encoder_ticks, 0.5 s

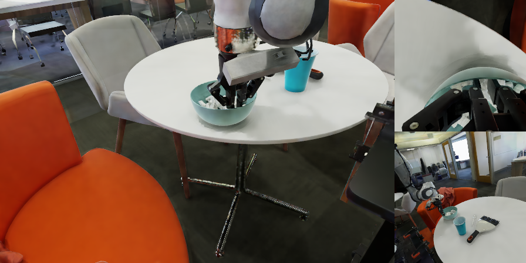R joints 40 38 -18 -132 3 169 51, 488 157 52, 8 -14 -99, 49 87 -8, 16. Camera 175 601 372, 58 -57 -58, -73 -68 -7
2508,2480,1848,545,2084,3976,2630,16

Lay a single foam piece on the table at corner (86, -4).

2503,2499,1853,561,2085,3979,2631,17
